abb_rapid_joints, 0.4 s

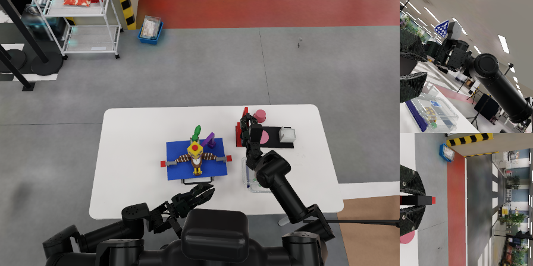R joints -19 -30 26 -109 -45 29 -40, 631 -209 194, 95 -5 -29, -5 -100 1, 15. L joints -15 63 -66 -124 -25 -12 24, 295 -21 209, 47 -88 8, -48 -33 -81, 18. Camera 1 41 1280, 45 -2 -89, -3 -100 1
T_ROB_R: MoveAbsJ [-19.4,-30.1,25.7,-108.5,-45.2,28.7,-39.7], vmax, fine, tool0;
T_ROB_R: g_MoveTo 15.0;
T_ROB_L: MoveAbsJ [-14.6,63.3,-66.0,-124.1,-25.0,-12.1,23.6], vmax, fine, tool0;
T_ROB_L: g_MoveTo 17.6;

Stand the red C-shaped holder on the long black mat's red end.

T_ROB_R: MoveAbsJ [-19.0,-29.8,26.5,-106.8,-44.2,27.0,-38.7], vmax, fine, tool0;
T_ROB_R: g_MoveTo 0.0;
